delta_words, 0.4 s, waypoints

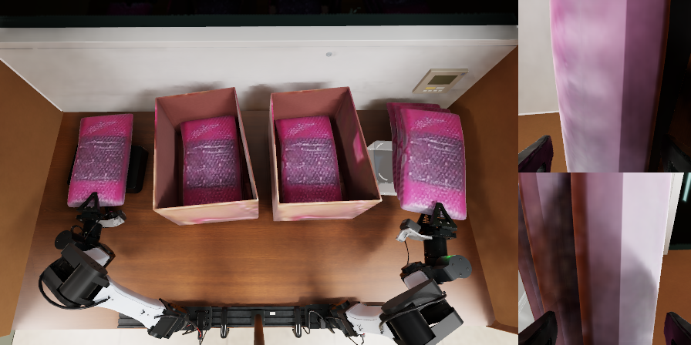R 526 875 187, 14 2 99, 3 -100 2, 62. L -560 1004 250, -5 16 99, 2 99 -16, 62. Camera 1064, 0 94 33, 100 0 0

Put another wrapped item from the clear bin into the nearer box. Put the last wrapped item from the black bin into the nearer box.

R right 6 up 5 away 6 tipright 1 close 62 L left 6 up 2 away 8 tipaway 1 ccw 1 tipright 1 close 62
